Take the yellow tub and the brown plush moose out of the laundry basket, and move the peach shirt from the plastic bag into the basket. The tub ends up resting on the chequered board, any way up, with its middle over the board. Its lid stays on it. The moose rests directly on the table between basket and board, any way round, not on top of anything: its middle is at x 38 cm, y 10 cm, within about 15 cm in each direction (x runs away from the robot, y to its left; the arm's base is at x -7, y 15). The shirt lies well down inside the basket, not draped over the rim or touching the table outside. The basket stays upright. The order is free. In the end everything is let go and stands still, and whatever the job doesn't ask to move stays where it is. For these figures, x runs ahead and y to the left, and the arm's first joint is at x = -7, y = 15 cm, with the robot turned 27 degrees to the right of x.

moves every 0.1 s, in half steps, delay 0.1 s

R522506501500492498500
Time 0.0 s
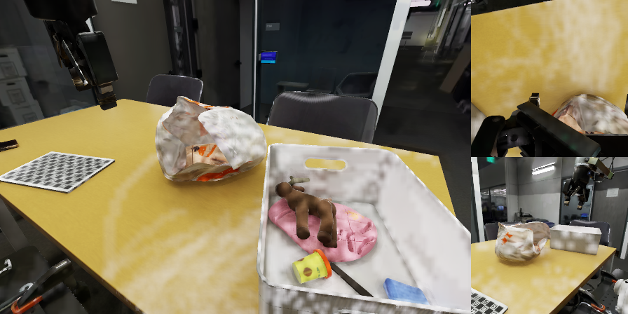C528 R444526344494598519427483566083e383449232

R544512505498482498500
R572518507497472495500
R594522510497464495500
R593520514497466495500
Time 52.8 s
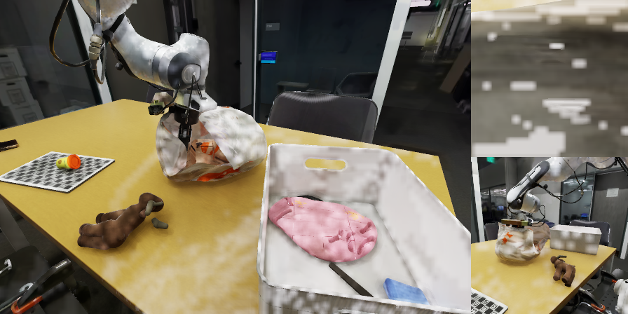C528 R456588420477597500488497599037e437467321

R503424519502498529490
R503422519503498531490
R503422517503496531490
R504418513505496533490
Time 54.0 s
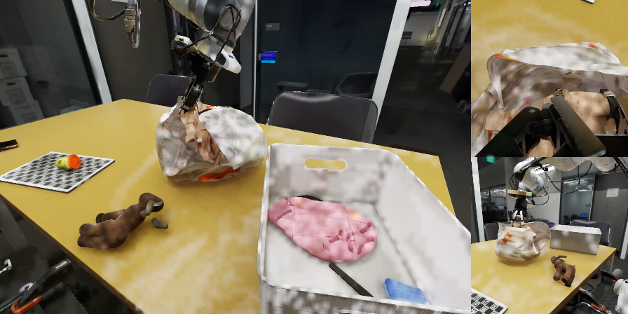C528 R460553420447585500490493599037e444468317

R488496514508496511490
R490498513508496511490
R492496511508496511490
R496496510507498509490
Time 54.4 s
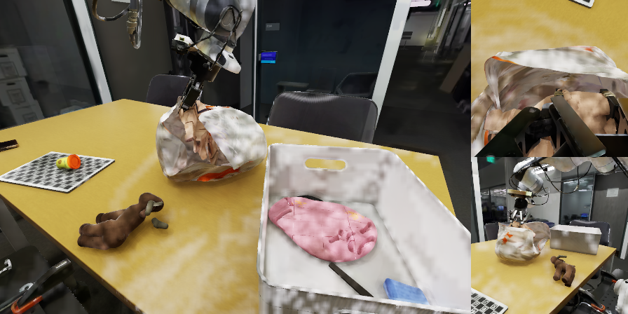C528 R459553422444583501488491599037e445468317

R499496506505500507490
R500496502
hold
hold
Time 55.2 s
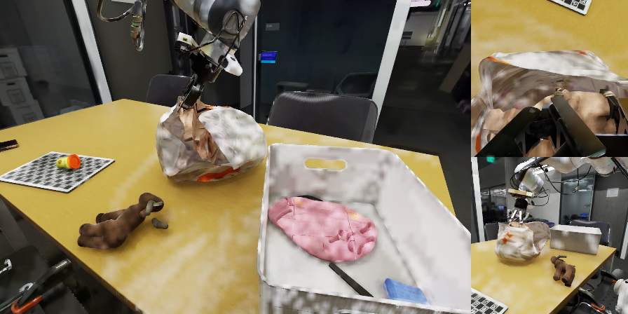C528 R459552422442581503488488599037e446469317

hold
hold
hold
hold
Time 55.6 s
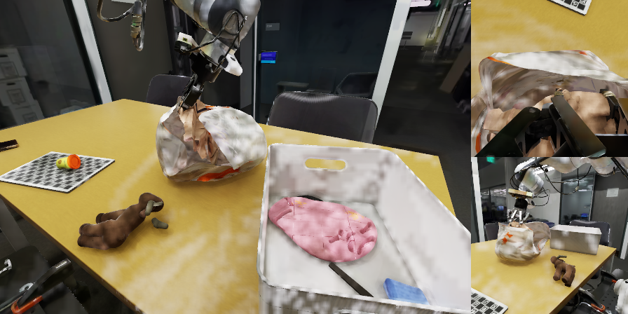C528 R459552422442581503488488599037e446469317

hold
hold
hold
hold
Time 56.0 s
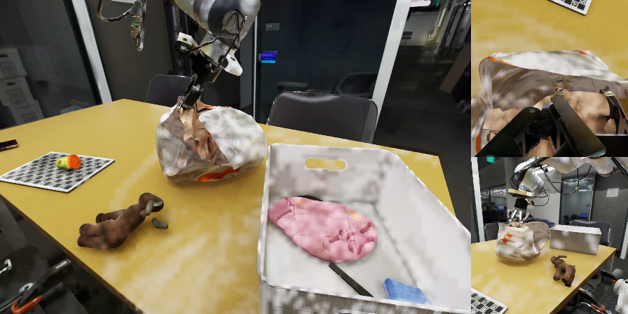C528 R459552422442581503488488599037e446469317

hold
hold
hold
hold
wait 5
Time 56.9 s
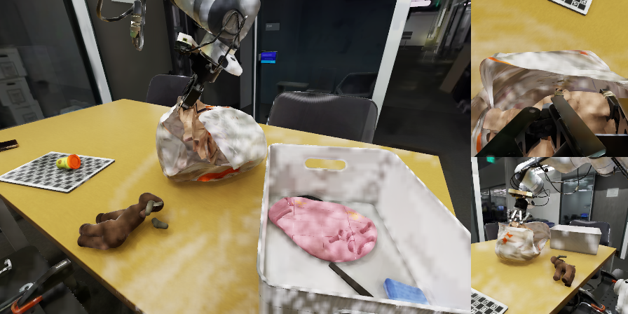C528 R459552422442581503489489599037e446469317

hold
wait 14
R494474501502498502490
R488448500503498505490
R480410499505496507490
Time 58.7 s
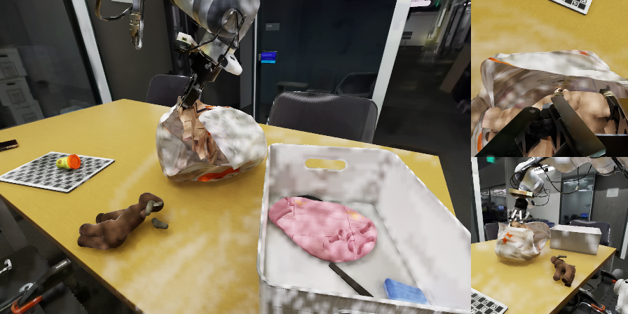C528 R459551422442582503489488599037e445468316

R474382496506496511490
R475358492511494510490
R478346488513494506490
R483342479516494498490
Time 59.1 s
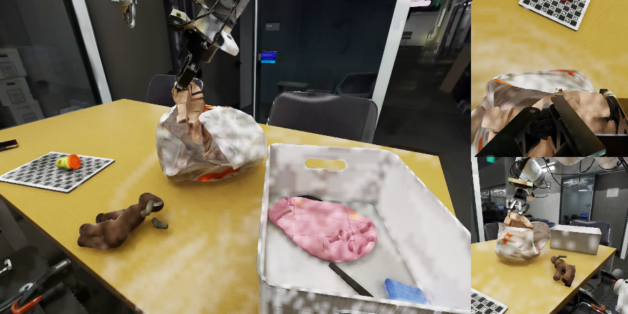C528 R456533422441580506487483598037e442463313

R486342472517492493490
R492344460521488485490
R495350451523486479490
R518390438519480479490
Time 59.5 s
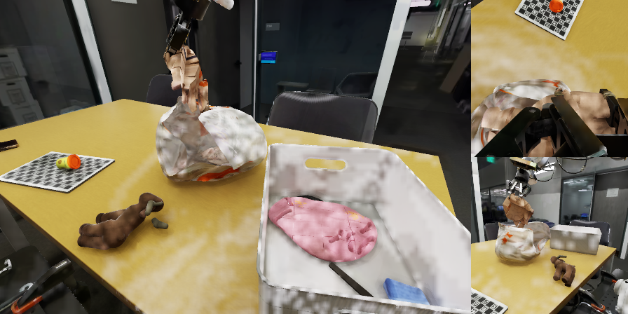C528 R455509420447584514484474595037e436455306

R536428425513474480490
R553464419507470483490
R567492421504468484490
R577506423502466486490
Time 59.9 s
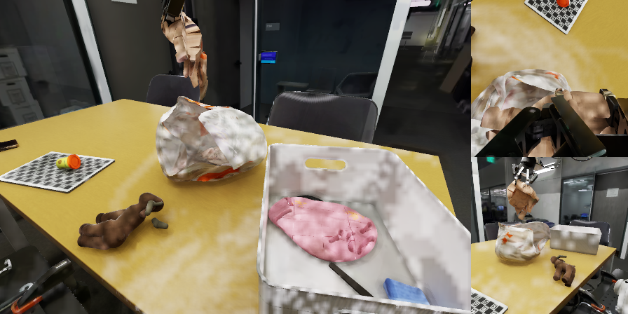C528 R461497411455588515471470591037e432449299

R579512423502466488490
R558510442501472492490
R557506444501474492490
R560502440502472490490
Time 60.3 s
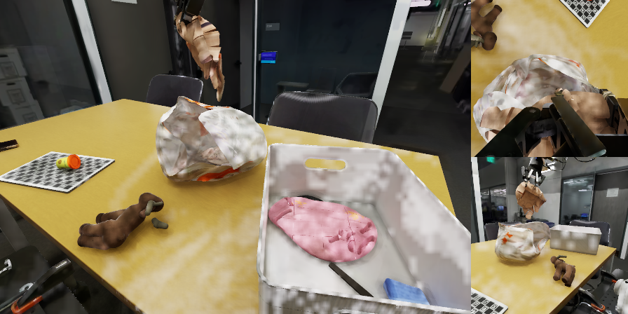C528 R471499402458590511460471587036e434448297

R569502432500468488490
R555498444500474490490
R559500444502474490490
R564502441502472490490
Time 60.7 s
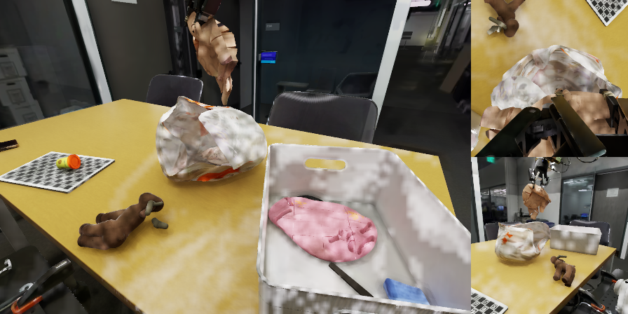C528 R479500394462592508450473582036e434448295

R573504432502468488490
R557504444499474492490
R559506444499474492490
R562508441500470490490
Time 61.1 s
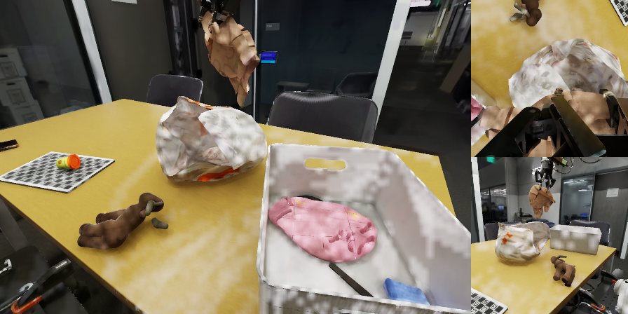C528 R488500387466594505440474576036e435448294

R571510434500468488490
R555508446501474492490
R557512444501474492490
R560516440502472490490
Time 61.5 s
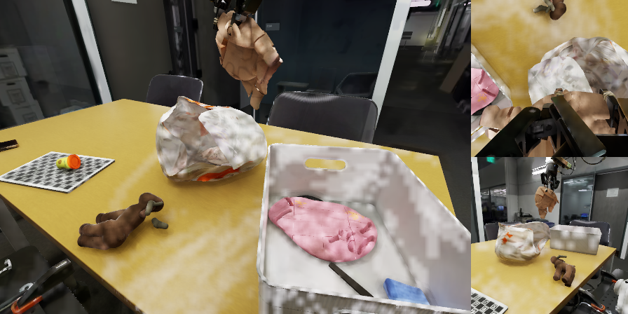C528 R498501380471596503431477569036e436448293

R569520434500468488490
R555518448502474490490
R557518448502474488490
R561520445502472486490
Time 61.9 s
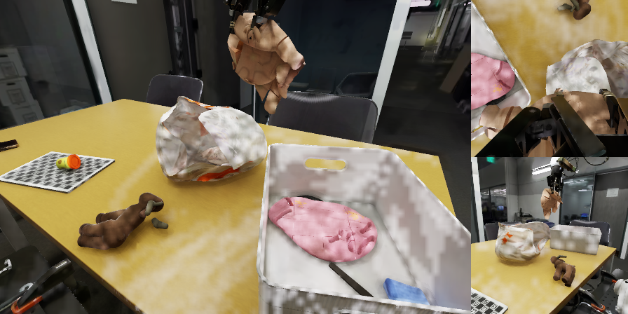C528 R506504372475597501424480561036e437447291

R570524438502470486490
R554520450502476488490
R557520448502474488490
R561522445502472488490
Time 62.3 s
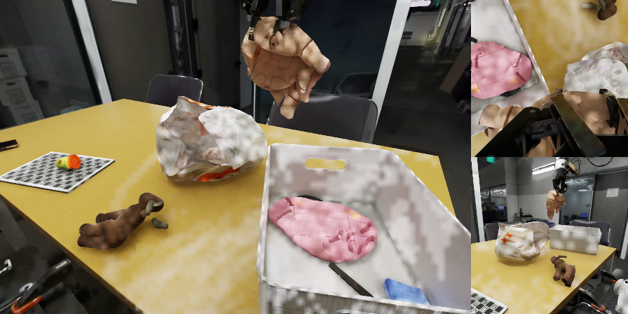C528 R515506364480598500417483553036e437447289

R568524438502468486490
R554518450500474490490
R557520448500474488490
R561522447500472488490
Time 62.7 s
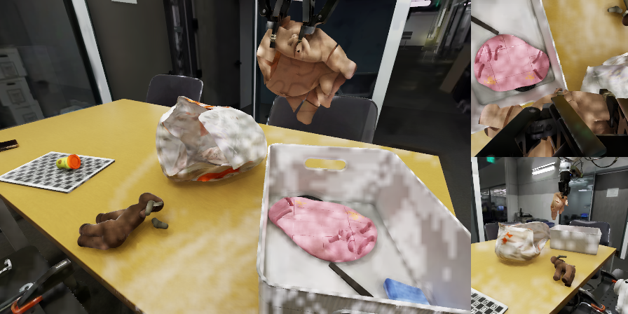C528 R524509357485599499411487544036e437446287

R568526440502468486490
R554520452502474490490
R550528451500474488490
R547532457500474488490
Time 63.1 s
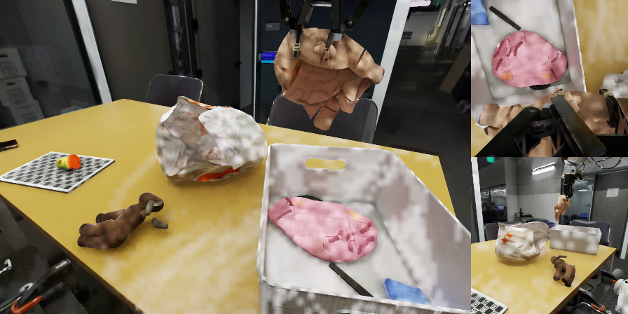C528 R533512349491600500407491535036e438446285

R543534458500474488490
R538532461500476490490
R532526466499478492490
R524524473499480492490
